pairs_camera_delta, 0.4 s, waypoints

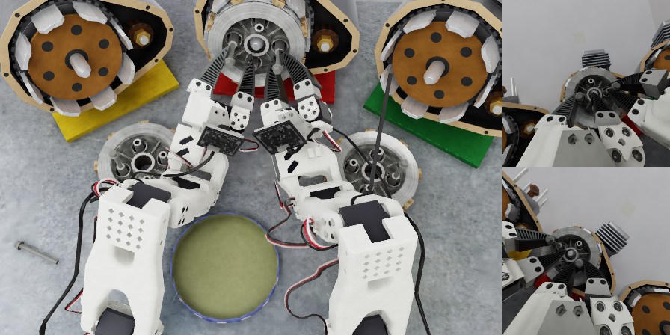R 42 -121 529, -21 -96 19, 87 -28 -42, 4. L -12 -120 533, 31 -95 3, 93 31 20, 20. Camera 567, 1 -42 -91

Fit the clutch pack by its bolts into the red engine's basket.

R: grip=-4 | L: position x=-5 y=+4 z=-7 rotation rx=-1.6 ry=-0.9 rz=+0.2 grip=+1
